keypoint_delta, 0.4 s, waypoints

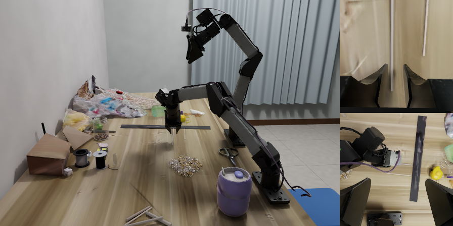R 94 173 1393, -79 62 0, -6 -7 100, 87. L 20 542 1353, 6 77 63, 100 -4 -4, 25. Camera 597, 0 31 95, 100 0 0

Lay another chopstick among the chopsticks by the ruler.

R500500500500500499500500499 L499475497500496507491493509
